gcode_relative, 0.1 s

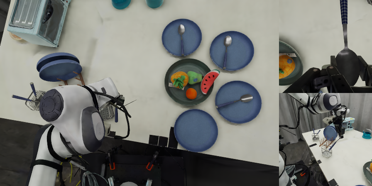R 498 -8 260, 16 -14 -98, 35 93 -8, 36. Camera 421 -205 926, 13 15 -98, -2 -99 -15

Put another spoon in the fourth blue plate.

G91 G1 X-2.4 Y-10.9 Z-3.9 A1.1 B1.1 C-1.3 S0.0
